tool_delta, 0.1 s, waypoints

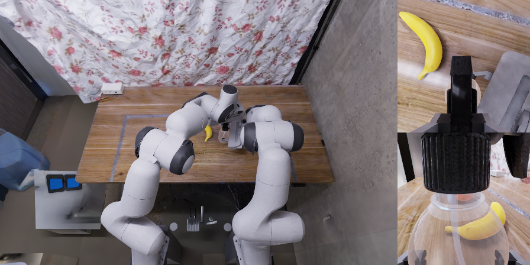R 126 1184 724, -91 38 15, 16 1 99, 58. L 123 1070 725, 0 100 0, 96 1 28, 16. Camera 1248, -2 85 53, 100 2 0

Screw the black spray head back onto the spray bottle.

R500500500500500500460 L499500499500500502513
